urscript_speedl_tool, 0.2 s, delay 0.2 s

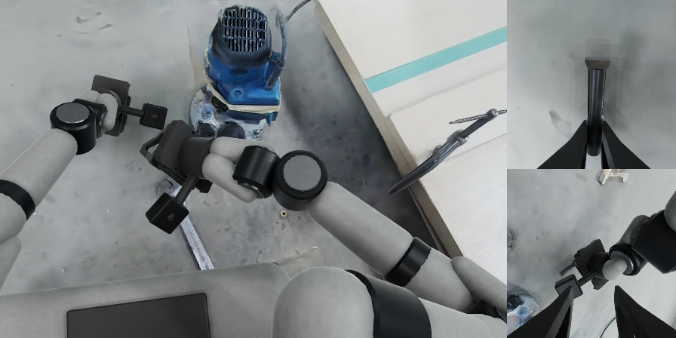R -64 726 256, -66 70 27, -65 -71 26, 34. L -161 934 424, 7 93 36, -18 37 -91, 10. Camera 960, 11 94 31, 99 -12 0

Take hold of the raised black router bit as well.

speedl(in_tool([-0.002, 0.001, 0.000, 0.00, 0.00, 0.00]), a=5) # right
rq_move(157) # right
speedl(in_tool([-0.001, 0.006, 0.010, 0.00, 0.00, 0.00]), a=5) # left
rq_move(255) # left
